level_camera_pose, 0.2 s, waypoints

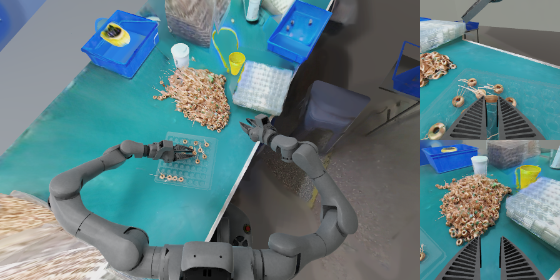R 192 1004 571, -38 61 70, 88 1 47, 34. L -79 1109 438, 86 50 14, 16 0 -99, 19. Camera 1143, 1 91 42, 100 -1 0
R548751393462561570588501547034 L480777359586550514516500401019

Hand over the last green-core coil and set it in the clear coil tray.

R548752392462561569588501548036 L480777359586550514516500401007
